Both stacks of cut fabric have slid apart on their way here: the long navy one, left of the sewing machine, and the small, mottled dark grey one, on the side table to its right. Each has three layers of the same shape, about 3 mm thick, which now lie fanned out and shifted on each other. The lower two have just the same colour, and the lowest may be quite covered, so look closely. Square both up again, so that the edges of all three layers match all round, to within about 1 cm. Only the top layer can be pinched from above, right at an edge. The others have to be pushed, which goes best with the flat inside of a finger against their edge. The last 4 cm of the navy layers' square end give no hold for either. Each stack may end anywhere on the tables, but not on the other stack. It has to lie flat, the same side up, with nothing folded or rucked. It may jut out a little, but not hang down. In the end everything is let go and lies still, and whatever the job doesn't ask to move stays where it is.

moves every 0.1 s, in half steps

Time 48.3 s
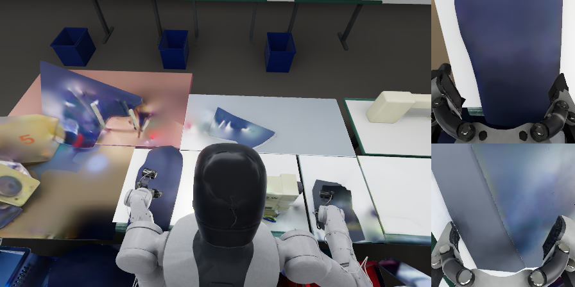C555 R657822349538587532591471471121e615734259 L412787376493583555595522479120e438754269

hold
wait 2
R504498500
R508500499
R510500499
R512500499
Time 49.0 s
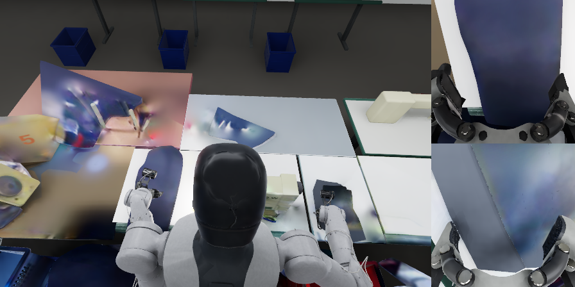C555 R658822349538587532591471471121e615734260 L412787376493583555595522479120e438754269

R512498501
R512498501
R510498501
R510498501
R512498501
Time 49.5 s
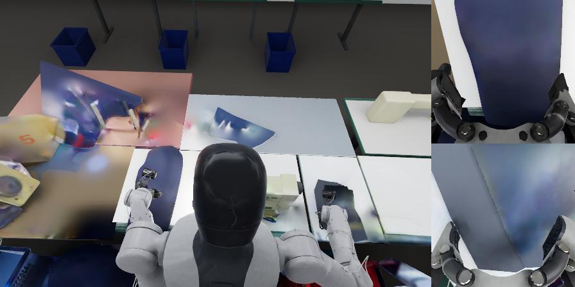C555 R661821349538587532591471472121e616734260 L412787376493583555595522479120e438754269

R512498501
R512500499
R508500499
hold
hold
